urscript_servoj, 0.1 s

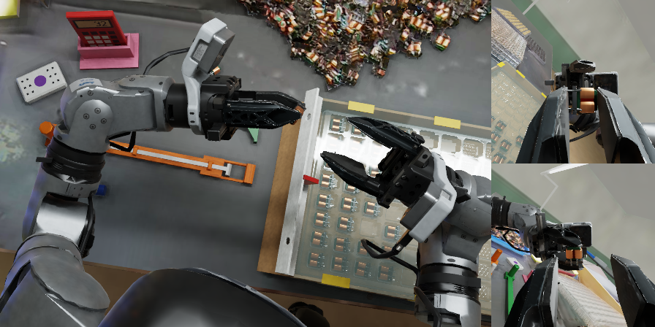R joints -45 -19 24 39 49 -57 83, 271 -4 222, -11 94 33, 78 -12 62, 40. L joints -22 32 15 -10 -82 65 -34, 277 57 218, 35 -91 20, -65 -8 76, 21. Camera 100 17 724, 20 11 -97, 47 -88 0
servoj([-0.7784, -0.3297, 0.4109, 0.6852, 0.8486, -0.9864, 1.4503]) # right
rq_move(126) # right
servoj([-0.3887, 0.5657, 0.2658, -0.1707, -1.4261, 1.1296, -0.5900]) # left
rq_move(189) # left

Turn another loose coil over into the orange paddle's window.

servoj([-0.8057, -0.3362, 0.4987, 0.7170, 0.9439, -1.0509, 1.4605]) # right
rq_move(127) # right
servoj([-0.3601, 0.5286, 0.2845, -0.1988, -1.4843, 1.1353, -0.5493]) # left
rq_move(209) # left
